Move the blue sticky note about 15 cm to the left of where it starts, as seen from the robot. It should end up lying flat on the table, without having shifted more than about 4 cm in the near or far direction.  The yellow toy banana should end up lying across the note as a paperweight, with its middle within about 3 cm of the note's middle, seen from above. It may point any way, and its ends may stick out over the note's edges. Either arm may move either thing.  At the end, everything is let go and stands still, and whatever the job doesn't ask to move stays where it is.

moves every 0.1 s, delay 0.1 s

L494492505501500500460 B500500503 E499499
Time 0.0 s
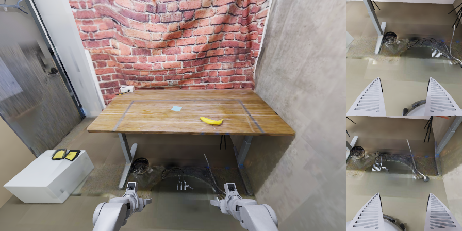C534 R562716347501586551600498501119e550610229 L444715349500586550600500501120e433610231 E500533

L488482511502499500460
L479469518503499500460
L475459524504499500460
L470455527505499500460
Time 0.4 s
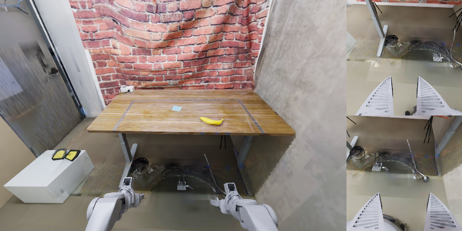C534 R562716347501586551600498501119e550610229 L436705355498585553600500503041e430610232 E500533

L471455527505499500460
L471455527505499501475
L472454528505499500500
L472454528505499500500
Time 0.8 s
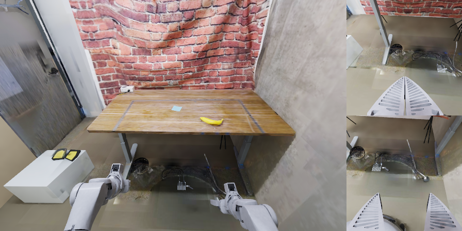C534 R562716347501586551600498501119e550610229 L424687366497581559600500504000e424608237 E500533

L471454528505498500500
L472454527505498500500
L472453528505499501500
L472453528505499501500
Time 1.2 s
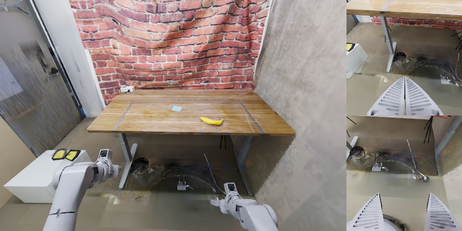C534 R562716347501586551600498501119e550610229 L412670376495577564600500507000e418606244 E500533

L471453528505499500500
L472453528505499500500
L471453527505499500500
L471454527505499500500
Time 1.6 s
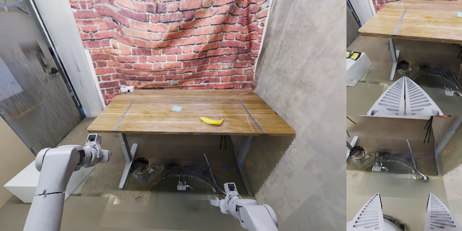C534 R562716347501586551600498501119e550610229 L399649388494572569600500509000e410601253 E500533

L470454527505499501500
L476463521504499500500
L479472515503498501500
L488485508
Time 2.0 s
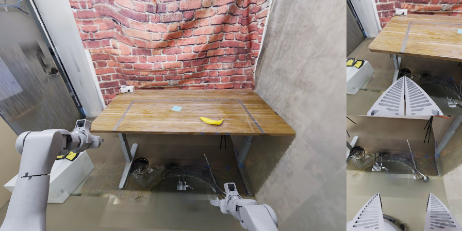C534 R562716347501586551600498501119e550610229 L391637396493568573600500510000e404596258 E500533

L495494503e494494502
L499500500
hold
hold
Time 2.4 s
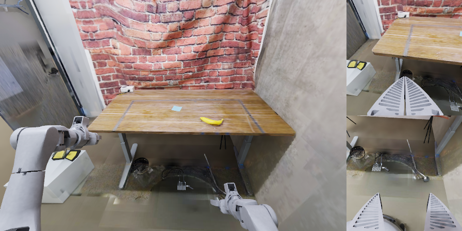C534 R562716347501586551600498501119e550610229 L390635396492568573599500510000e402594259 E500533

hold
B505500495
B510500490
B515501485
B519501483
B521501482
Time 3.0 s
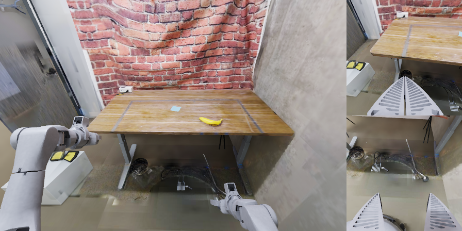C533 R568715350502586551600498499119e553610232 L396634402493568573600500509000e406593264 E500533

B522501482
B522502482
B522502482
B522502482
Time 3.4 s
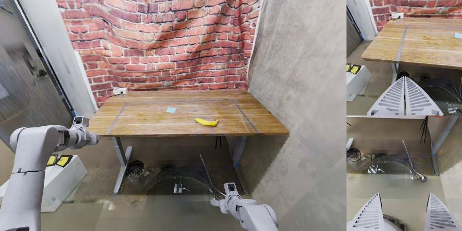C534 R567718350502586551600498499119e554613231 L396638401493568573600500509000e406597263 E500533

B522502482
B522502482
B522502482
B522502482
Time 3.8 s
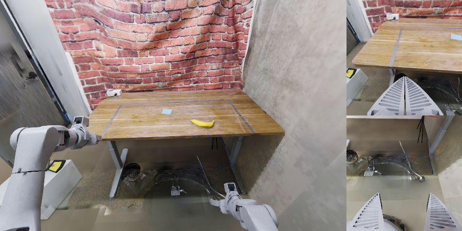C534 R567718350502586551600498499119e552612231 L395637402494568573600500509000e405596264 E500533

B522502481
B523502481
B523501482
B523501482
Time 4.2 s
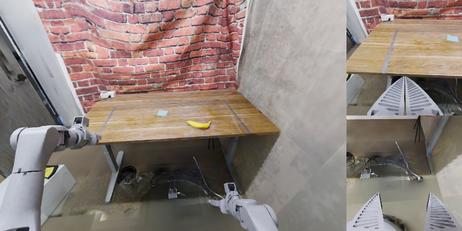C534 R566717350501586551600498500119e553611232 L394636400493568573600500510000e406595262 E500533

B522501482
B522501482
B522500482
B522500482
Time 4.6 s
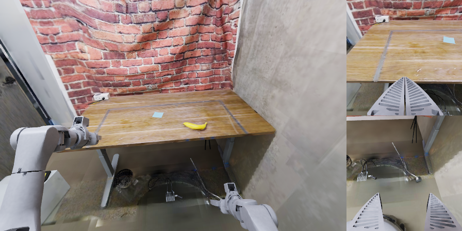C533 R572717352502586551600498500119e558611234 L400636403493568573600500509000e411595265 E500533

B523500482
B523500481
B523500482
B523500482
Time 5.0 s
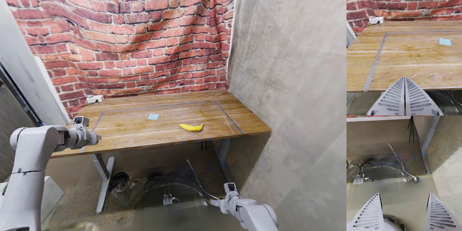C534 R569713351501586551600498500119e557607233 L397632401492568573599500510000e409591263 E500533

B522500482
B522500482
B522500482
B522500482
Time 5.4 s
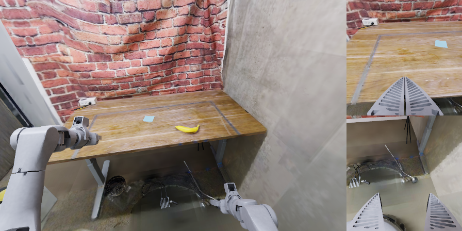C534 R569718349502586551600498499119e555613231 L397637400493568573600500509000e407596262 E500533

B523500482
B523501481
B523501482
B523501482
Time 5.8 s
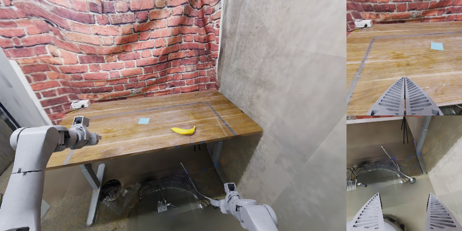C533 R565712350502586551600498499119e550607232 L394632403494568573600500509000e403591264 E500533

B522500482
B522500482
B522500482
B522500482
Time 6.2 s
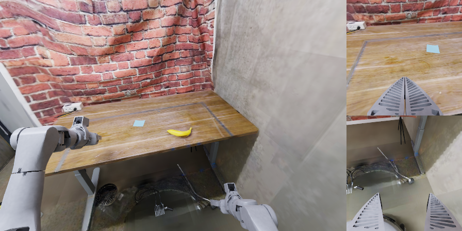C534 R568719348502586551600498499119e553614230 L396639401494568573600500509000e406598263 E500533

B523500481
B523500481
B523501481
B523501482
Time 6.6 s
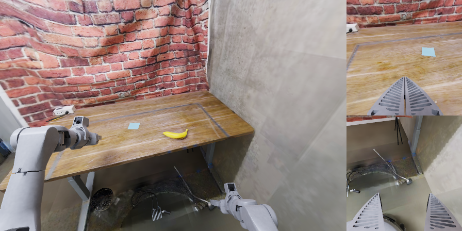C534 R564716349501586551600498500119e551610230 L392635398492568573599500510000e404594260 E500533

B523501482
B522501482
B522500482
B522500482
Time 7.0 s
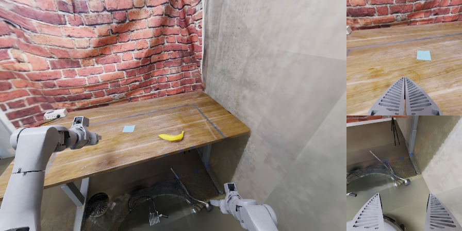C534 R565716351502586551600498499119e551610232 L393635402493568573600500509000e404594264 E500533

B518500487
B513500492
B508500497
hold
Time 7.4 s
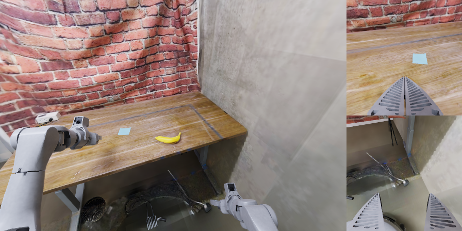C533 R568716350501586551600498501119e556610231 L396635399492568573599500510000e408594261 E500533

hold
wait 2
L501501503e499498502
L505504511500501499500e499497507
L511508523501503498500e501496514
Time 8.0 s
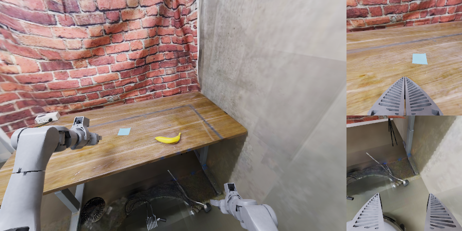C533 R568716349501586551600498501119e556610231 L397637400493568573599500510000e408593263 E500533

L516510534502503497500e503495520
L518513541503503498500e503493524
L519514545503503498500e504491527
L518515545503503498500e504489529
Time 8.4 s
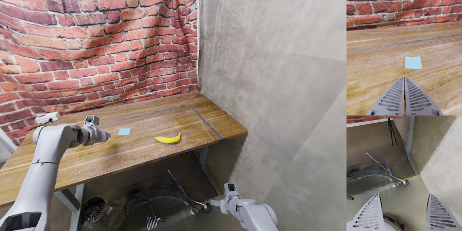C533 R568716349501586551600498501119e556610231 L405644415499567574600496505000e409591271 E500533

L517515545504503499500e505487530
L515515542504503500500e505486529
L510513538503502501500e505485529
L505510533503501502500e505484527
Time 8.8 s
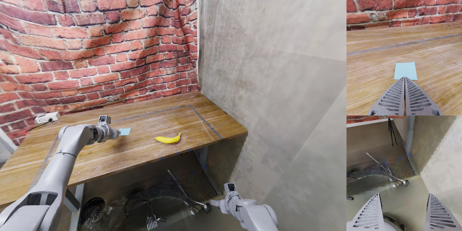C533 R568716349501586551600498501119e556610231 L412653431502564577600496500000e411586282 E500533

L502507528503501502500e504485523
L497505521502500502500e504487519
L496502516502500502500e503490514
L499500510e502493509
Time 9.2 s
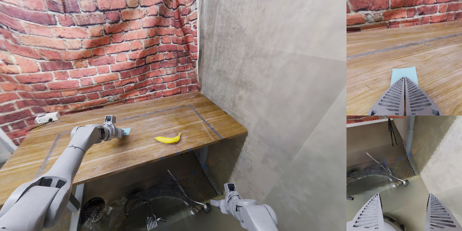C533 R568716349501586551600498501119e556610231 L412656439501562578600500500000e413581289 E500533

L500498505e500497504
L499498502
L500498501
hold
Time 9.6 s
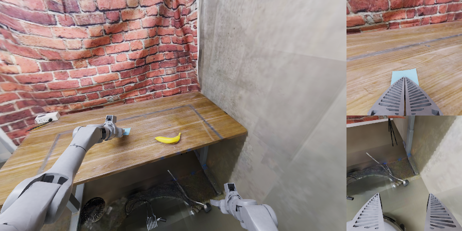C533 R568716349501586551600498501119e556610231 L412656440501562579600500499000e413580291 E500533

hold
L500500501
L500501501
L500502501
L501503500
L501503500
L501504500
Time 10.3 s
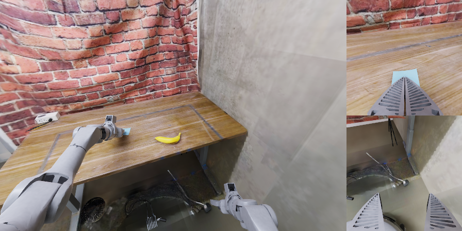C533 R568716349501586551600498501119e556610231 L411657440500561579600500500000e413580291 E500533

L501504500
L502503500
L501503500
L501504500
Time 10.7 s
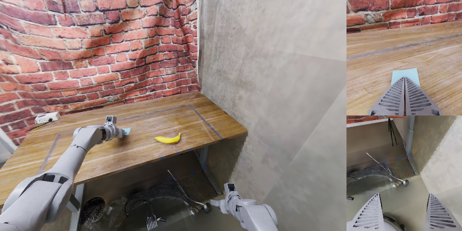C533 R568716349501586551600498501119e556610231 L411658440500561579600499500000e414580291 E500533

L501504500
L501504500
L501505499
L500500500
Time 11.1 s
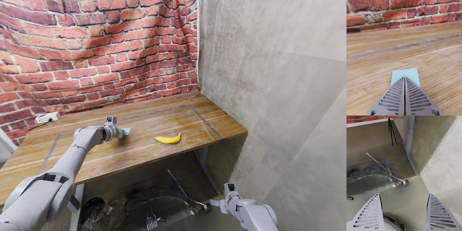C533 R568716349501586551600498501119e556610231 L411658441500561579600499500000e414580292 E500533

hold
hold
L500502499
L500505499
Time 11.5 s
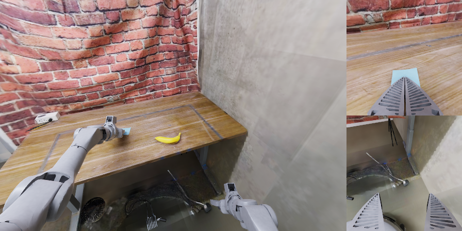C533 R568716349501586551600498501119e556610231 L411658441501561579600499500000e414580292 E500533

L500506499
L494505497
L489504494
L485504492
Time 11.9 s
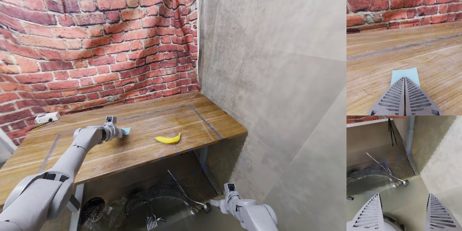C533 R568716349501586551600498501119e556610231 L410658441501561579600499499000e413579292 E500533

L484505491
L484505491
L484505490
L483505490
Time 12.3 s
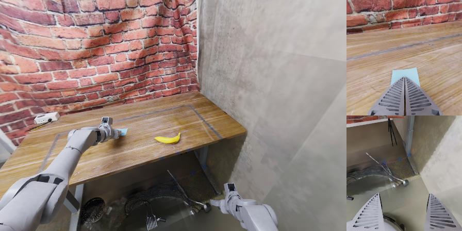C534 R565714350501586551600498501119e553608231 L402656438501561580600500499000e408577289 E500533

L484505490
L488505492
L488505492
L486504492
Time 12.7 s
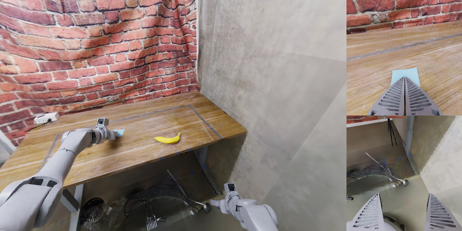C534 R565714350501586551600498501119e553608231 L396656436501561579600500499000e406577287 E500533

L484505491
L484505491
L484504490
L483505490
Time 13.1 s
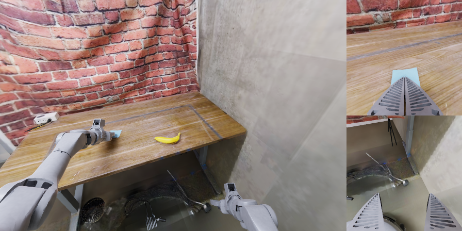C534 R565714350501586551600498501119e553608231 L391656433501561579600500499000e404576286 E500533

L484505490
L483505491
L488505493
L487505492
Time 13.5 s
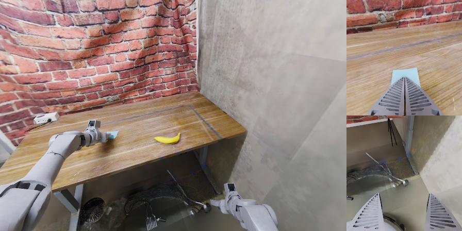C534 R565714350501586551600498501119e553608231 L386656431501561580600500499000e402575284 E500533

L485504491
L483505490
L484505490
L484505490
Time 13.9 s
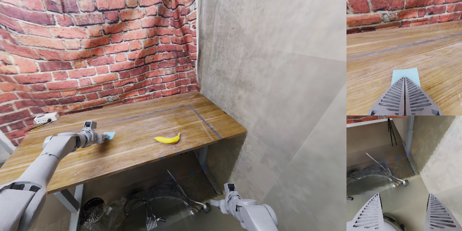C534 R565714350501586551600498501119e553608231 L382656429501561579600500499000e400574283 E500533

L483505490
L483504490
L483504490
L488505493
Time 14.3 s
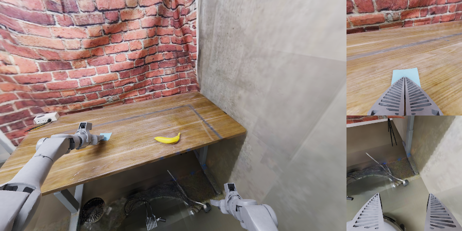C534 R565714350501586551600498501119e553608231 L376656427501561579600500499000e399573282 E500533

L490505494
L490504493
L492494494
L495485496
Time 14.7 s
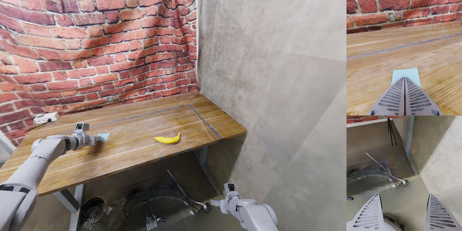C534 R565714350501586551600498501119e553608231 L373655425501561579600500499000e396573279 E500533

L498469492501499499540
L498458487501499500540
L499464482499500501540
L500471482499500500540
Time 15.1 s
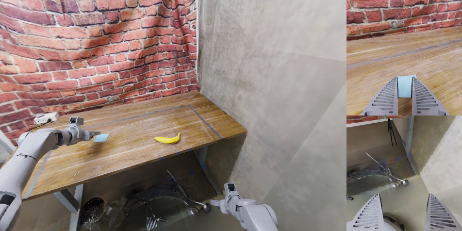C534 R565714350501586551600498501119e553608231 L373639421500560580600499500055e393572273 E500533

L500486488499500500536
L500499494499500500519
L500501498500500500505
hold
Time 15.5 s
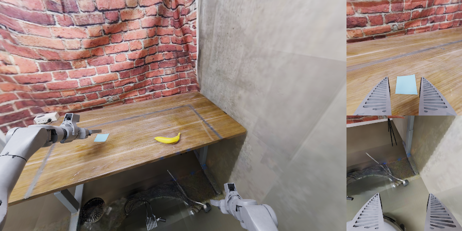C534 R565714350501586551600498501119e553608231 L373637418500561579600500500081e391572270 E500533

hold
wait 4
L514501505500503500500e502500504
L551506513500511499500e506503511
L602510521501522499500e513507520
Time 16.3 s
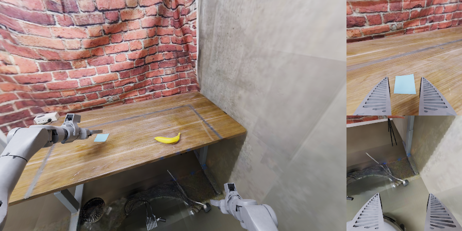C534 R565714350501586551600498501119e553608231 L381639420505561579600499494081e393573272 E500533

L643509520501532499500e519509527
L669505510501538498500e524508533
L604497505502523498500e516504521
L606495493502524499500e517503520
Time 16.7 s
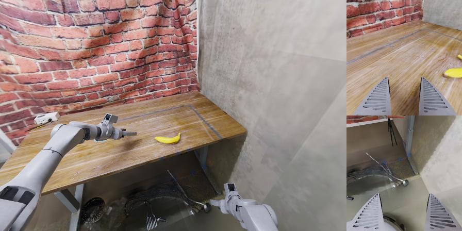C534 R566714350501586551600498501119e553608231 L437642424540560569588497453081e400575282 E500533

L640502473501534502500e523503527
L649499461501538501500e527502529
L610494464502530501500e522500523
L565494475501518501500e514499514
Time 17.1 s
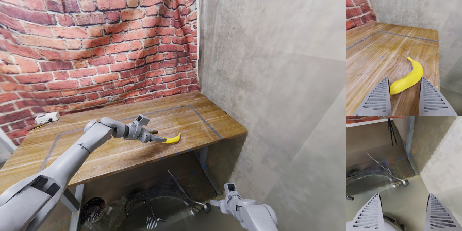C534 R565714350501586551600498501119e553608231 L488645409565561545557499418081e407576289 E500533

L525496490501507501500e506499506
L505499499
hold
hold
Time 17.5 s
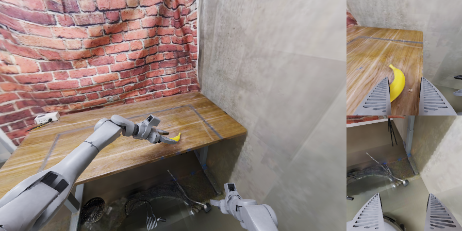C534 R565714350501586551600498501119e553608231 L495643407568561541552500415081e410576292 E500533

hold
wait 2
L500503505500504500500
L501505510499508500500
L501502516500509500500
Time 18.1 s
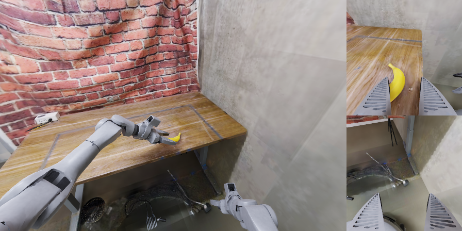C534 R565714350501586551600498501119e553608231 L495647408570562535546499411081e413572298 E500533

L501499517501509500500
L503502512501505500500
L505505508
L506511503
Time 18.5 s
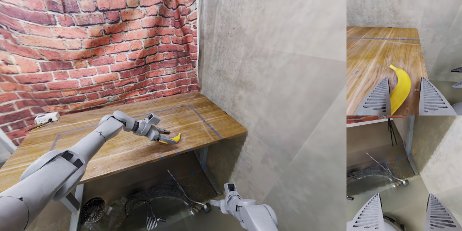C534 R565714350501586551600498501119e553608231 L496648412572562531540499408081e419568305 E500533

L505513502
L506513503
L506514503
L505510502
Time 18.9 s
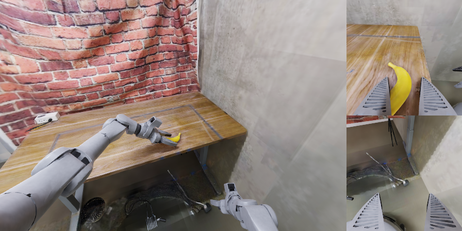C534 R565714350501586551600498501119e553608231 L497654412572562531540499408081e423567307 E500533

L503506502500500500495
L502506501500500500495
L501505500500500500490
L501503499500500500490
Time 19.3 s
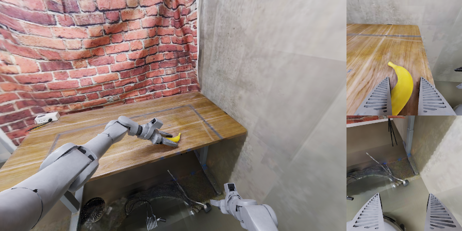C534 R565714350501586551600498501119e553608231 L498656413572561532540500408069e426566309 E500533

L500502499500500500490
L500503498500500500490
L500503498499500500490
L500503498499500500490
